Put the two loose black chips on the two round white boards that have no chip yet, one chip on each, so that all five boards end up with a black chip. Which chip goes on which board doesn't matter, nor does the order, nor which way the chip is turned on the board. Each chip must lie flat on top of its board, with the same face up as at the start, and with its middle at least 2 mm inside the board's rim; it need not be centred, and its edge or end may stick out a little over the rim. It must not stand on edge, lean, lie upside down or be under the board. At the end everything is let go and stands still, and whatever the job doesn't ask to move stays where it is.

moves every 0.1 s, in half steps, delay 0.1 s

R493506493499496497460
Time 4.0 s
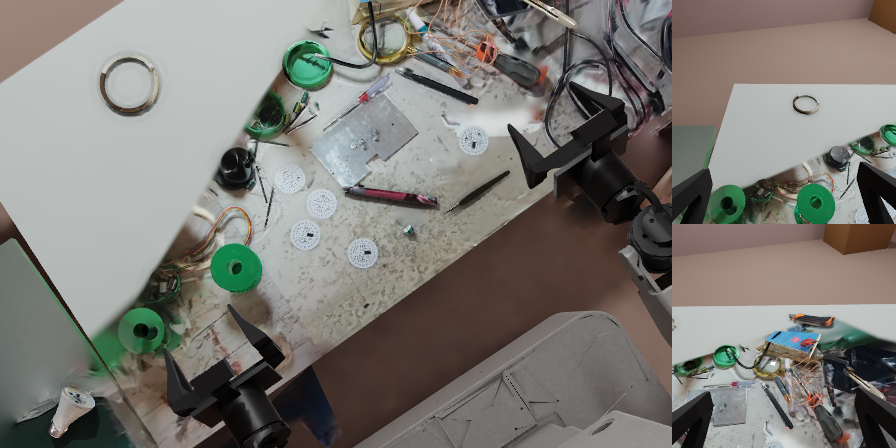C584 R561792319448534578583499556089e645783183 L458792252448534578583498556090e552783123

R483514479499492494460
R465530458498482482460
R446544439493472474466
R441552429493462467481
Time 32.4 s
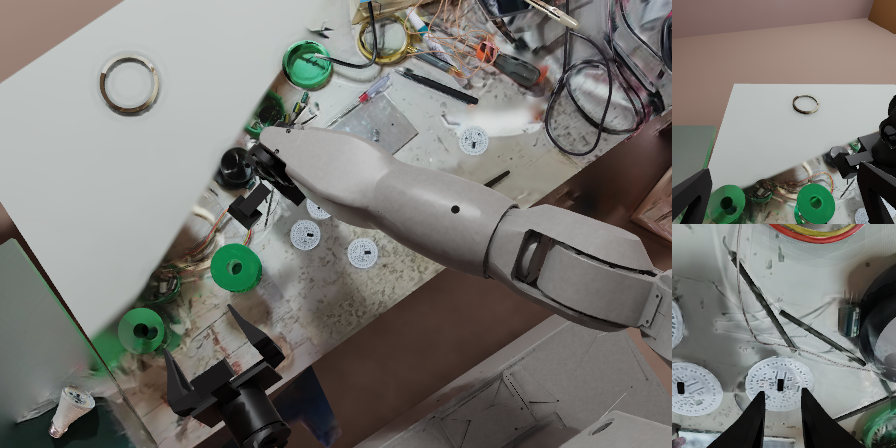C584 R481865309499600500425499567023e571772261 L458792252448534578583498556090e552783123

R510418507
R517416518e556508539
R525424528e552500545
R525448531
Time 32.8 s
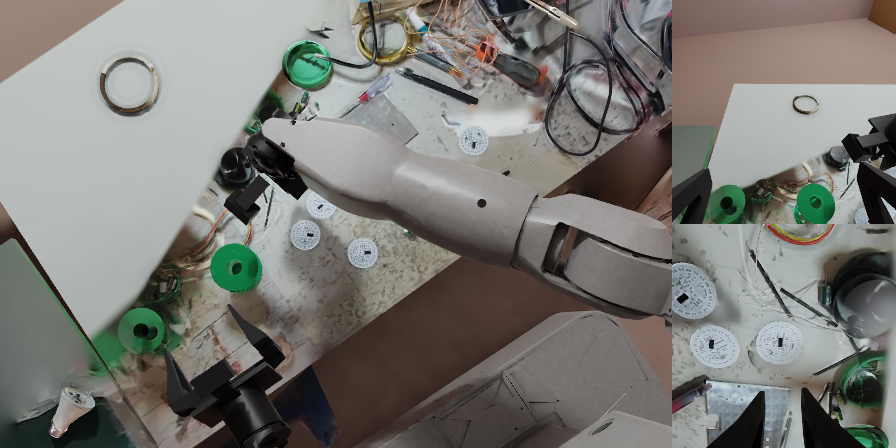C584 R483850309500600499425500566023e579774265 L458792252448534578583498556090e552783123

R520466527
R510486511
R503494499
R499500494
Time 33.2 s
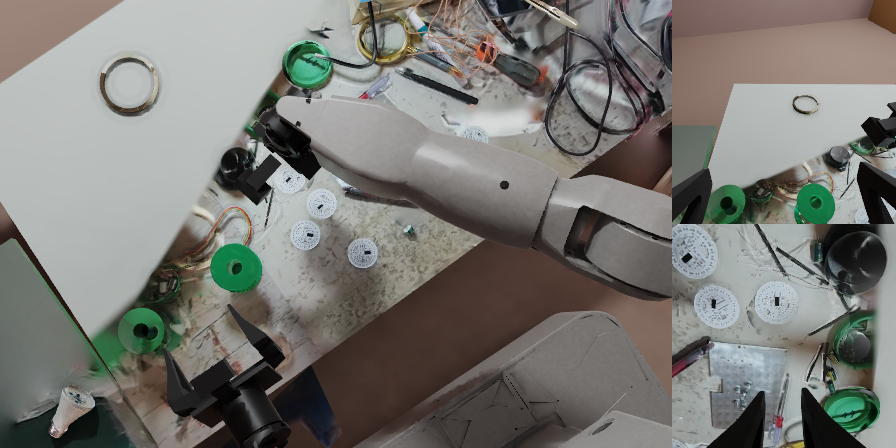C584 R486845315499600501426499567023e583774269 L458792252448534578583498556090e552783123

R499500494
R499502494
R499500494
R499500494
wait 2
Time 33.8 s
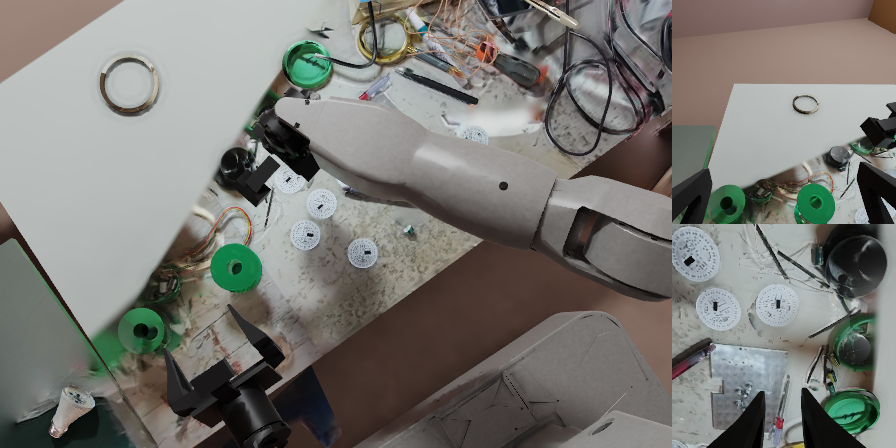C584 R486845314499600501426499567023e583774269 L458792252448534578583498556090e552783123

hold
hold
hold
hold
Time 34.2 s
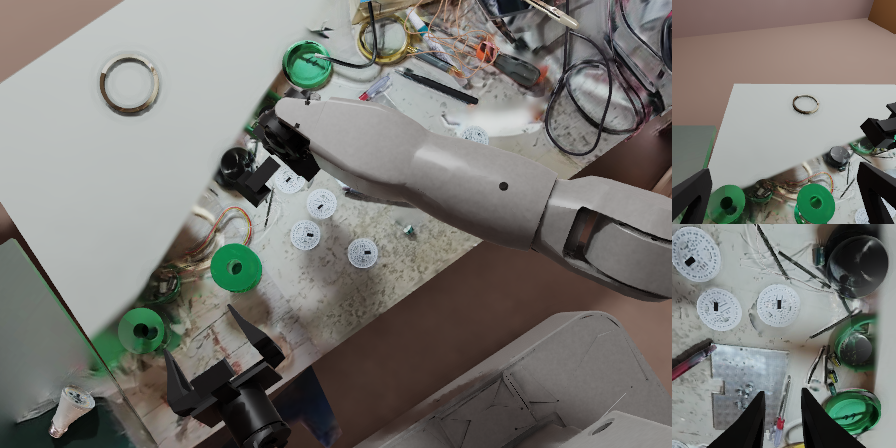C584 R486846314499600500426499567023e583774268 L458792252448534578583498556090e552783123

hold
hold
hold
hold
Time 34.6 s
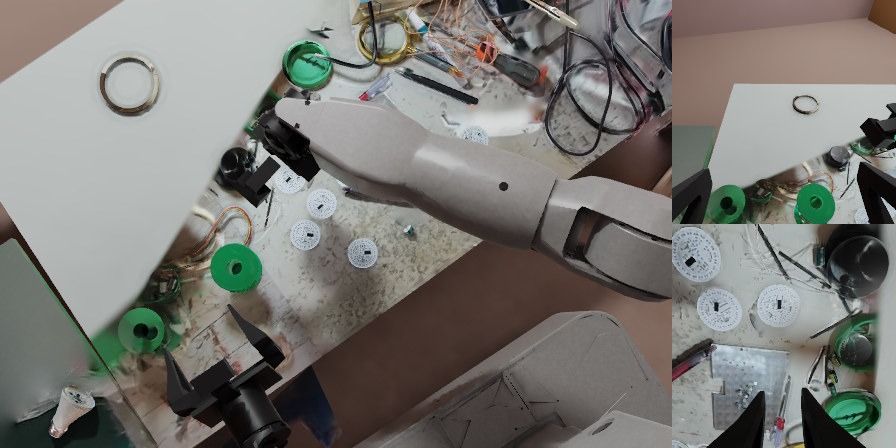C584 R486846314499600500426499567023e583774268 L458792252448534578583498556090e552783123

hold
hold
hold
hold
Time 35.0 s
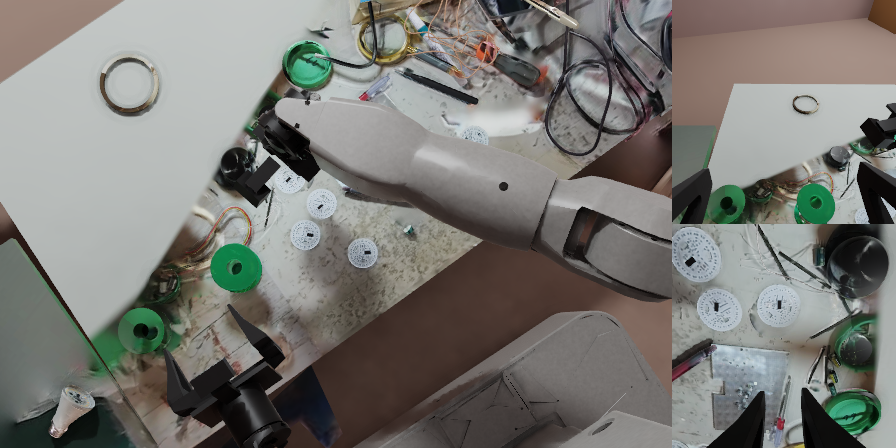C584 R486846314499600500426499567023e583774268 L458792252448534578583498556090e552783123

done
